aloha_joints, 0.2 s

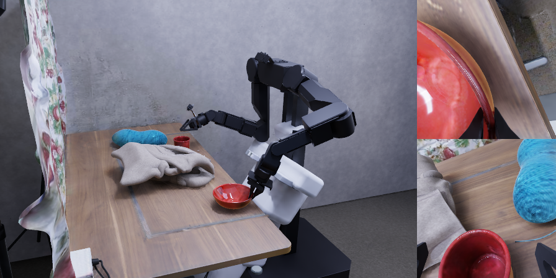R joints 2 -3 -7 -113 -14 -6 44, 440 -227 125, 93 0 -37, -12 -94 -31, 99. L joints 32 -76 -58 92 -32 -41 17, 360 453 44, 33 -21 -92, -80 46 -39, 8. Camera 995 1684 793, -32 -88 -34, -94 35 0
[0.550, -1.319, -1.012, 1.613, -0.552, -0.715, 0.305, 0.08, 0.028, -0.056, -0.121, -1.980, -0.242, -0.097, 0.767, 0.99]

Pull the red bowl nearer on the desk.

[0.551, -1.313, -1.006, 1.612, -0.552, -0.715, 0.295, 0.00, 0.028, -0.056, -0.121, -1.980, -0.242, -0.097, 0.767, 0.99]
